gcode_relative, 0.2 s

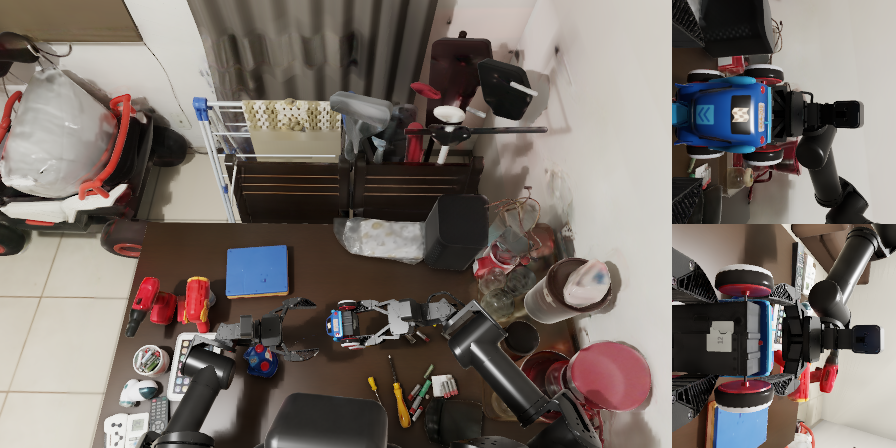R 344 -40 204, -5 92 -39, 99 9 9, 59. L 339 39 202, 9 -99 -3, -99 -9 -8, 105. Camera 72 -22 1327, 45 2 -89, 2 -100 -2

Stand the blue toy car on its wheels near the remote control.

T1 G91 G1 X0.8 Y-0.4 Z-0.2 A0.0 B0.0 C0.0 S18.0
T2 G91 G1 X0.5 Y-19.8 Z-0.1 A-1.4 B0.1 C0.5 S99.1
